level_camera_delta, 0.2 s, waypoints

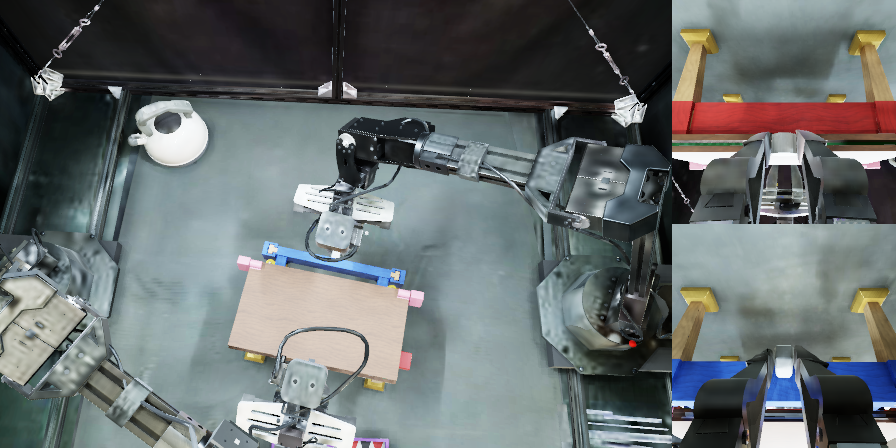R 14 820 258, -11 87 -48, 98 1 -21, 14. L -29 784 50, 14 73 67, -98 0 21, 20. Camera 924, 1 94 35, 100 -1 0

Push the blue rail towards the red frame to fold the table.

R496500486499499499486 L500500500500500500480
